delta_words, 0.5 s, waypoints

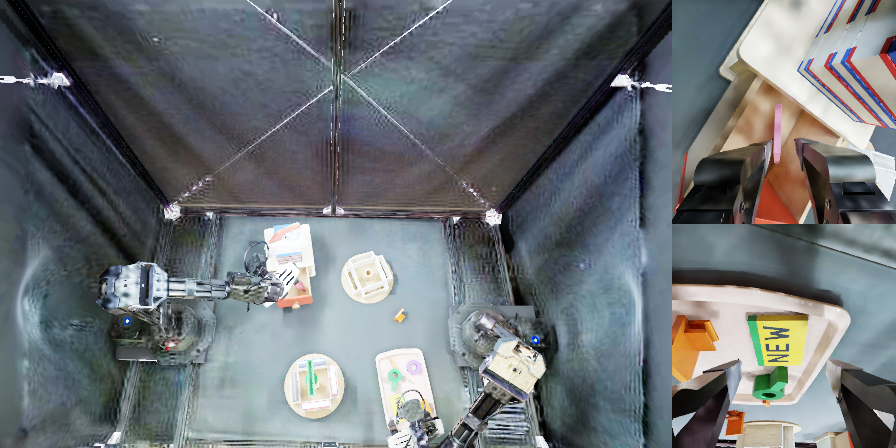R 216 1211 -11, -17 83 54, -96 -1 -29, 61. L -116 1164 372, 25 86 44, 65 -48 58, 18. Camera 1256, 2 90 44, 100 -2 0

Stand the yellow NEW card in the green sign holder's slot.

R right 5 down 21 away 2 ccw 1 L right 0 open 1
